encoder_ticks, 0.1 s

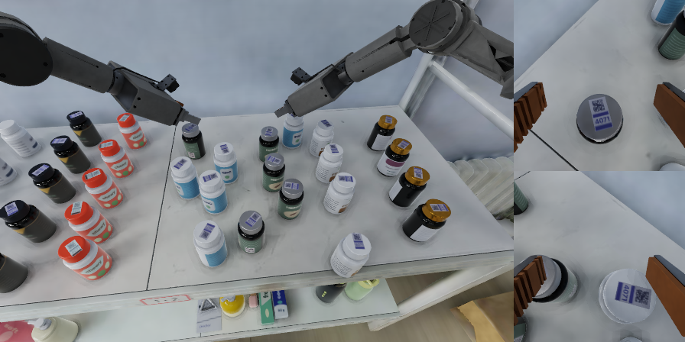R joints 26 85 -35 113 57 -27, 669 -70 131, 43 55 -71, 79 -61 0, 62. L joints -32 61 -74 -103 55 4, 644 162 130, 47 -53 -70, -75 -66 0, 66. Base. Head 0 49. Camera 185 1 453, 66 0 -75, 1 -100 0
2342,3015,1655,3334,2694,1742,62,1685,2740,1208,874,2675,2092,66,0,0,2048,2048,2604

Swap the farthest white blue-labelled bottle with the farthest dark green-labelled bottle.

2340,3015,1662,3339,2694,1731,62,1685,2740,1208,874,2675,2092,66,0,0,2048,2048,2604
